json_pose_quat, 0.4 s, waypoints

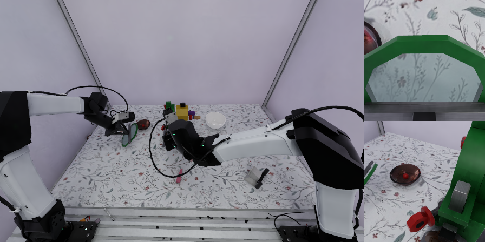R 333 77 171, 80 49 -35, 52 -85 0, 0. L 406 312 93, 25 -46 -85, -96 -26 -14, 16. Camera -74 2 598, 74 3 -67, 2 -100 -2
{"right": {"position": [0.333, 0.077, 0.171], "rotation": [0.153, -0.791, -0.224, -0.548], "gripper": 0.000}, "left": {"position": [0.406, 0.312, 0.093], "rotation": [0.108, 0.752, -0.600, 0.251], "gripper": 0.016}}

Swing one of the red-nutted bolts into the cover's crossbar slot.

{"right": {"position": [0.332, 0.079, 0.172], "rotation": [0.155, -0.791, -0.220, -0.550]}, "left": {"position": [0.431, 0.238, 0.151], "rotation": [0.252, 0.683, -0.547, 0.413], "gripper": 0.000}}
